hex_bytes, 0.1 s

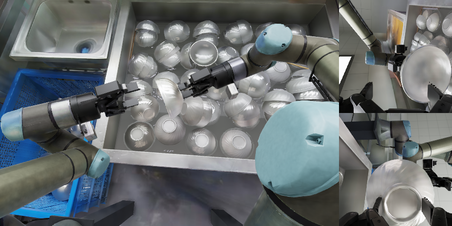R 10 568 272, -93 8 -35, -7 -100 -3, 64. L -116 481 225, 92 20 35, -19 98 -6, 88. Camera 901, -5 94 33, 100 5 0

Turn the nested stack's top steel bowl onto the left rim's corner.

8037FC814800800800B887F97F88257F77FC80B000
